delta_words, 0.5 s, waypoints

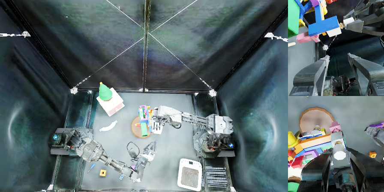R 80 959 263, -7 100 -7, -10 -8 -99, 22. L 84 998 181, 42 5 91, 26 -96 -7, 32. Camera 1256, 2 90 44, 100 -2 0

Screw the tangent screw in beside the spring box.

R right 0 tipaway 0 open 14 L right 0 tipaway 0 open 1
